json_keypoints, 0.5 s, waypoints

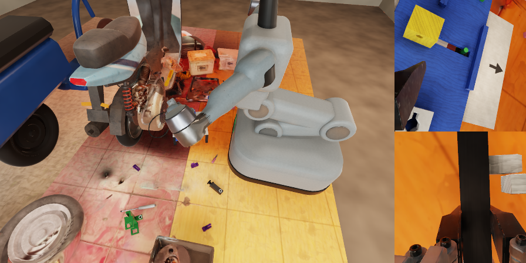R 84 -570 66, 8 23 -97, 92 -39 -1, 22. L 344 39 236, 4 -68 -73, -72 -53 45, 84. Camera 63 880 1126, 16 -63 -76, -97 -25 0
{"right": {"points": [73.9, -598.1, 181.9, 64.6, -562.3, 65.9, 103.3, -578.5, 65.4]}, "left": {"points": [339.0, 120.6, 324.3, 306.8, 11.5, 259.8, 381.3, 66.6, 213.0]}}

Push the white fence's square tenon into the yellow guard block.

{"right": {"points": [135.2, -498.8, 260.2, 130.9, -466.4, 144.3, 150.5, -470.1, 144.2]}, "left": {"points": [329.3, 138.8, 337.9, 310.9, 26.5, 273.4, 391.3, 82.3, 237.6]}}
